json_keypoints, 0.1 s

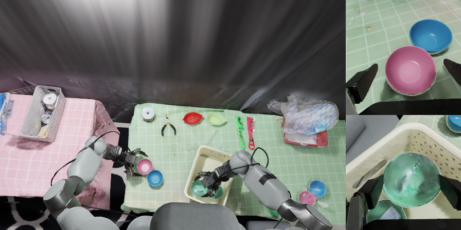R 243 -78 70, -29 55 -79, 88 47 0, 82. L 347 193 35, -13 -71 -69, -98 18 1, 100. Camera 73 36 1485, 37 2 -93, 5 -100 0
{"right": {"points": [277.8, -144.0, 164.4, 198.5, -102.2, 69.8, 288.4, -54.7, 70.0]}, "left": {"points": [362.9, 278.2, 118.4, 288.0, 203.6, 35.7, 406.3, 182.4, 35.0]}}

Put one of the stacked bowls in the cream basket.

{"right": {"points": [277.0, -144.0, 138.1, 206.9, -97.5, 43.5, 277.9, -59.8, 43.6]}, "left": {"points": [362.6, 277.0, 110.0, 307.6, 198.9, 27.1, 386.2, 184.9, 26.7]}}
